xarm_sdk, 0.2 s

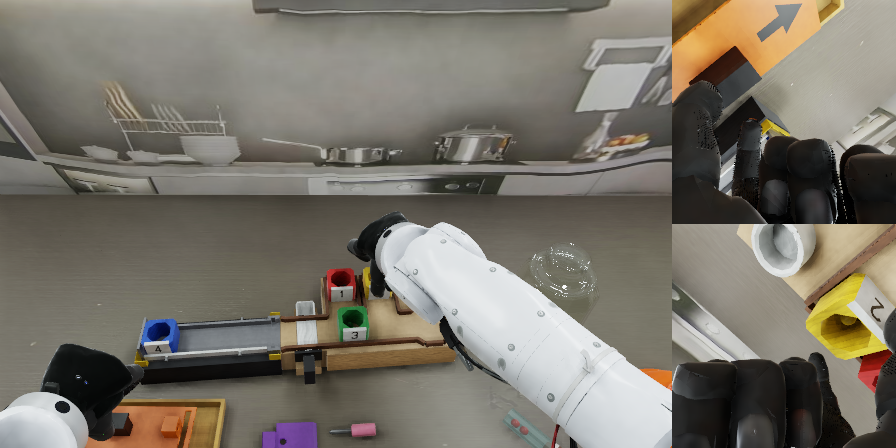R 599 -82 91, 1 0 -100, -99 -14 -1, 56, tips -33 -121 179, -35 -194 180, -13 -137 112, 2 -131 102, 13 -132 90. L 364 269 88, 6 -1 -100, 100 6 6, 32, tips -2 130 183, -4 177 182, 2 139 117, 13 138 107, 27 128 86. Camera 73 -8 682, 73 0 -68, 1 -100 1
right.set_servo_cartesian([599.3, -81.8, 91.0, -179.5, -0.1, -81.9])
right.set_gripper_position(513)
right.move_thumb(-32.7, -120.6, 179.3)
right.move_index(-35.4, -193.9, 180.1)
right.move_middle(-13.0, -136.6, 112.2)
right.move_ring(1.5, -130.9, 102.4)
right.move_little(12.8, -132.0, 90.2)
left.set_servo_cartesian([363.8, 268.9, 88.3, 176.8, 0.5, 93.4])
left.set_gripper_position(287)
left.move_thumb(-2.0, 130.2, 183.5)
left.move_index(-3.6, 176.6, 181.9)
left.move_middle(2.1, 139.2, 117.0)
left.move_ring(13.1, 138.1, 106.6)
left.move_little(26.7, 128.3, 86.4)

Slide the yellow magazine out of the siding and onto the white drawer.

right.set_servo_cartesian([598.3, -83.0, 76.3, -180.0, -0.1, -82.0])
right.set_gripper_position(169)
right.move_thumb(-26.2, -124.4, 178.5)
right.move_index(-26.9, -183.3, 178.6)
left.set_servo_cartesian([363.7, 268.9, 88.3, 176.8, 0.5, 93.4])
left.set_gripper_position(310)
left.move_thumb(-1.9, 130.2, 183.5)
left.move_index(-3.3, 176.0, 181.7)
